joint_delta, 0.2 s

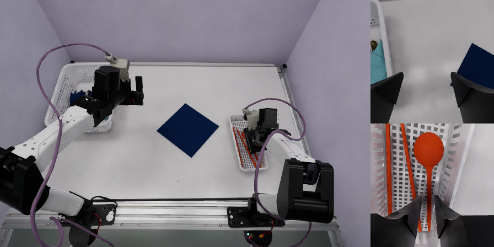R joints -7 77 37 -23 -3 -20, 268 -334 25, 46 1 -89, 22 -97 11, 21. L joints -24 83 66 -14 -10 -10, 408 155 206, 84 -18 -51, -16 -98 7, 86. Camera -135 -37 869, 52 -2 -85, -1 -100 1

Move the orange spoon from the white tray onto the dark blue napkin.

R502513500521500508499
